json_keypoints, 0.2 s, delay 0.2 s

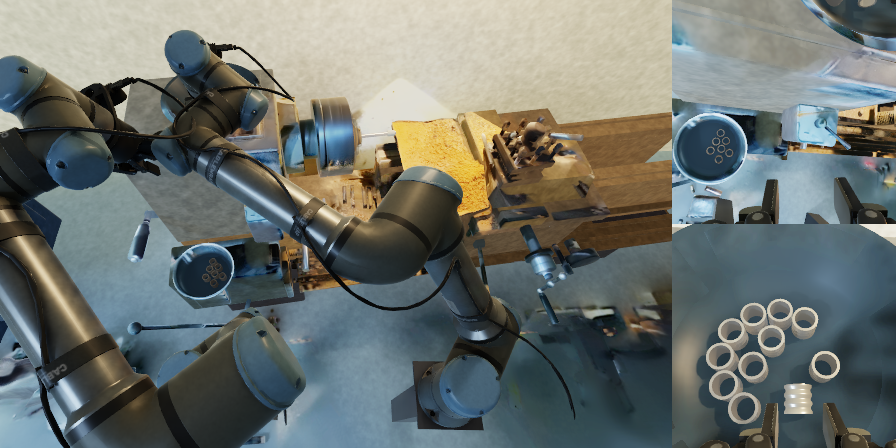R 623 282 1245, 48 13 -86, 24 -97 -2, 33. L 395 348 1305, 31 -19 -93, 28 -92 28, 39. Camera -93 -41 1917, 49 3 -87, 2 -100 -2
{"right": {"points": [564.9, 265.8, 1349.0, 616.8, 307.5, 1245.6, 629.3, 255.8, 1244.8]}, "left": {"points": [357.4, 370.8, 1416.6, 403.3, 321.1, 1313.1, 386.9, 375.7, 1296.6]}}

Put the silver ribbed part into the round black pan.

{"right": {"points": [569.6, 268.6, 1336.7, 622.3, 308.9, 1233.2, 634.6, 257.4, 1233.0]}, "left": {"points": [357.4, 370.7, 1416.7, 403.5, 320.7, 1313.4, 386.8, 376.1, 1296.6]}}
